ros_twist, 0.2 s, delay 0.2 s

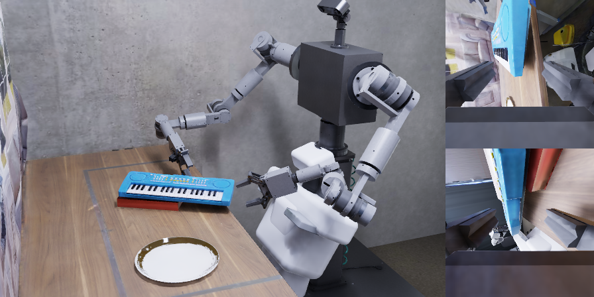R 491 -164 75, -11 90 -42, -13 -43 -89, 74. L 371 89 70, 77 -50 -41, -41 10 -90, 74. Camera 1032 1670 878, -33 -88 -34, -94 35 0

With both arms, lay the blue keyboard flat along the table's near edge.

right_twist: {linear: {x: 0.006, y: 0.010, z: -0.003}, angular: {x: 0.03, y: 0.01, z: 0.01}}
right_gripper: {position: 0.074}
left_twist: {linear: {x: -0.009, y: -0.020, z: -0.002}, angular: {x: 0.04, y: -0.07, z: -0.09}}
left_gripper: {position: 0.074}
